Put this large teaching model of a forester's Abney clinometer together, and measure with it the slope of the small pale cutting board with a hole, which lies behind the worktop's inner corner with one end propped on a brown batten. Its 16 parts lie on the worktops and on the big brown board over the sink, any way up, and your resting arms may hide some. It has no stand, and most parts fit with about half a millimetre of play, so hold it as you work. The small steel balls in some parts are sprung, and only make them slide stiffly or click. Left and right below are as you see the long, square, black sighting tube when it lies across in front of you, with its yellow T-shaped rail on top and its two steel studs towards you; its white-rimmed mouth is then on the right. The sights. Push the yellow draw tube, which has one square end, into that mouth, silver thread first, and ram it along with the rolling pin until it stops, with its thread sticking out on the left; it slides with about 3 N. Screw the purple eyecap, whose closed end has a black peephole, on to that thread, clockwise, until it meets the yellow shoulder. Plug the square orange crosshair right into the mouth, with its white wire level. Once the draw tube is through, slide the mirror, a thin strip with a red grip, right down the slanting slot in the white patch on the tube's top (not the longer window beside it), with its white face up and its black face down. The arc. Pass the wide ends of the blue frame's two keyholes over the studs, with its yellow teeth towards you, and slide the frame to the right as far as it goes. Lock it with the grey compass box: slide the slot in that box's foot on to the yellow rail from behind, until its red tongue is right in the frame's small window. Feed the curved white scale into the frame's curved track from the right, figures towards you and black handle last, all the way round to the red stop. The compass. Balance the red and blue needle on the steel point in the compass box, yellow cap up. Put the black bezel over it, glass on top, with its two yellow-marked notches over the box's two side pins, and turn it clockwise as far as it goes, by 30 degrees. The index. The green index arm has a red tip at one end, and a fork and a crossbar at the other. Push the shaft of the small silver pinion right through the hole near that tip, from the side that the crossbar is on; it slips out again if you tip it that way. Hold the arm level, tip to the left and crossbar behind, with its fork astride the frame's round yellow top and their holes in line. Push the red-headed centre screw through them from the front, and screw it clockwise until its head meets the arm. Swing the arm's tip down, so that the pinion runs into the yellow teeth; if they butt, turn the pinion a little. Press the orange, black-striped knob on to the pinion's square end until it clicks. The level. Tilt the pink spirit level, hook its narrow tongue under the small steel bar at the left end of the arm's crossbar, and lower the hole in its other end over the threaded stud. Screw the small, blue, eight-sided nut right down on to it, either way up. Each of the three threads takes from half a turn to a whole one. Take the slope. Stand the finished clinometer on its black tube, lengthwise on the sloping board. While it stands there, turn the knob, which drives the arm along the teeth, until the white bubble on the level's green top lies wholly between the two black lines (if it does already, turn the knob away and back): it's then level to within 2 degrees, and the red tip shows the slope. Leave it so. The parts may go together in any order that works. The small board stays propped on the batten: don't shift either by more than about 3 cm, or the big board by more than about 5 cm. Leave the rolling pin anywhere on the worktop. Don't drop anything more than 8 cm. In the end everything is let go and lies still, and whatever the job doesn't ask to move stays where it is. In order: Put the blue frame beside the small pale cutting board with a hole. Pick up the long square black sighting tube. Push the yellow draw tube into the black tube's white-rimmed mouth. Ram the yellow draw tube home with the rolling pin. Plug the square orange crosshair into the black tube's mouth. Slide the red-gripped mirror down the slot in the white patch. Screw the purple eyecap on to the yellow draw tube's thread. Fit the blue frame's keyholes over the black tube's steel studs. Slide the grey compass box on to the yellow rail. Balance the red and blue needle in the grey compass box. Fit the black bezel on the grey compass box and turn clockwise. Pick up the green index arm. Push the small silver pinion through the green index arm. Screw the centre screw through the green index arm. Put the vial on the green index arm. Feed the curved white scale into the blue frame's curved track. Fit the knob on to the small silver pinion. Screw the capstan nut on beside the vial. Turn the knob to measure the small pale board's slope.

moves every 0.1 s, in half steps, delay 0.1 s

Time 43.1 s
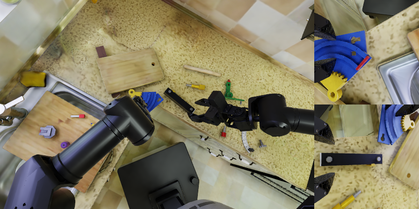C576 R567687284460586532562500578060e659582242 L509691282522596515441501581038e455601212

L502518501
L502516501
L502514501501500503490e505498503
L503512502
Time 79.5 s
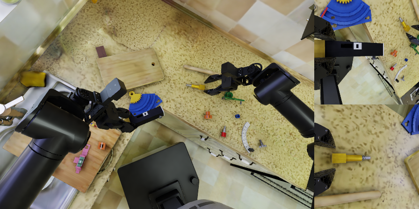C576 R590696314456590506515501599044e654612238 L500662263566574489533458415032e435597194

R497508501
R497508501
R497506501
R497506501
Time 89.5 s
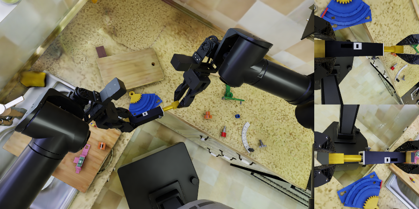C576 R541657280473583451469541586022e622590265 L500662263566574488532458415032e435597194

R484500491e487492505
R488500496
R488500496
R488500496
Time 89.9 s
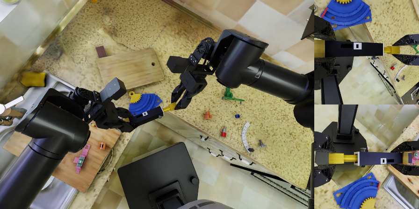C576 R538658279474583450469541585022e620589266 L500662263566574488532458415032e435597194

R489500498
R492500497
R492500497
R491500496
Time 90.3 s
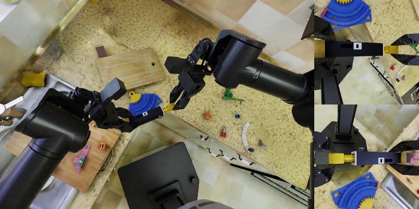C576 R537658278474583450469541586022e619589266 L500662263566574488532458415032e435597194

R491500496
R491502496
R491502496
R491502496
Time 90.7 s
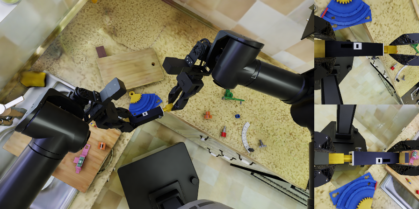C576 R535658278474583450469541586022e618589266 L500662263566574488532458415032e435597194

R492500497
R495500497
R495500497
R492500497
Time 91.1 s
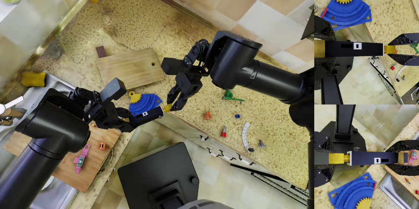C576 R534658277473583450469541586022e617589266 L500662263566574488532458415032e435597194

R491500496
R491502496
R493502495
R497500498
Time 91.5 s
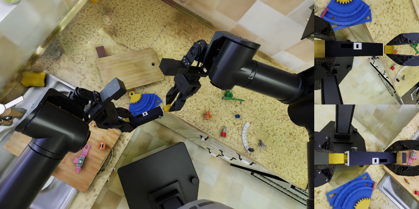C576 R533658277474583450469541586022e616590266 L500662263566574488532458415032e435597194

hold
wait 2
R497500498498498499490
R493500495
R492502497
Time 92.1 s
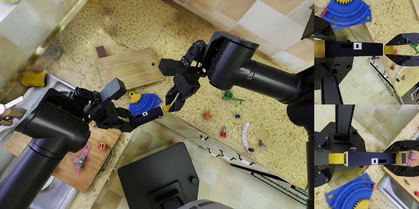C576 R532658276474582450469542585022e616590266 L500662263566574488532458415032e435597194

R493502500
R494502498
R496500499
R495500497
